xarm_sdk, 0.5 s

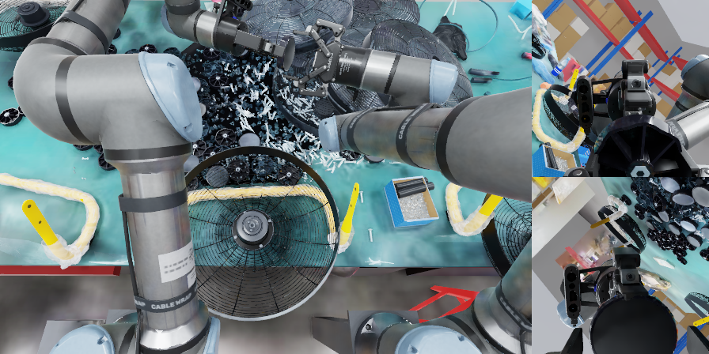R 590 -55 378, 41 90 -14, -69 20 -70, 87. L 592 -51 377, -47 -88 6, -61 37 70, 64. Camera 86 -5 819, 42 0 -91, 0 -100 0
right.set_servo_cartesian([589.8, -55.4, 377.9, -101.6, 44.6, -32.4])
right.set_gripper_position(843)
left.set_servo_cartesian([592.3, -50.6, 377.0, 85.0, -45.1, -24.5])
left.set_gripper_position(624)

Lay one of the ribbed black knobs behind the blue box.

right.set_servo_cartesian([593.6, -47.0, 376.7, -101.5, 44.6, -32.3])
right.set_gripper_position(850)
left.set_servo_cartesian([592.4, -50.3, 377.1, 85.0, -45.2, -24.5])
left.set_gripper_position(237)
